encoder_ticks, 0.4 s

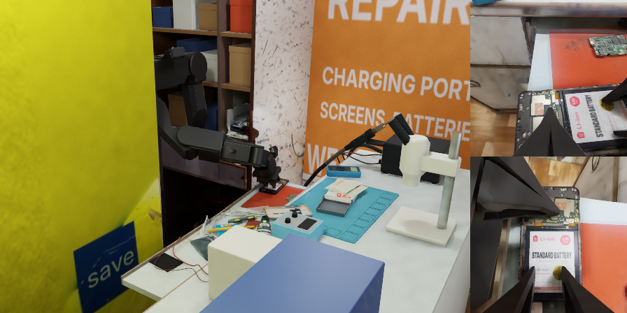R joints -57 -1 59 -36 -23 64 31, 502 88 20, -7 54 -84, 99 15 1, 29. L joints 7 -2 -14 91 2 16 -42, 491 160 19, 82 3 -57, 4 -100 0, 0. Camera 1391 -1458 789, -53 77 -34, 82 57 0
1402,2036,2721,1639,1786,2771,2404,29,2129,2023,1887,3082,2067,2231,1567,0

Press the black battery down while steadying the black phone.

1412,2044,2715,1629,1781,2769,2355,30,2128,2022,1886,3077,2067,2230,1560,0
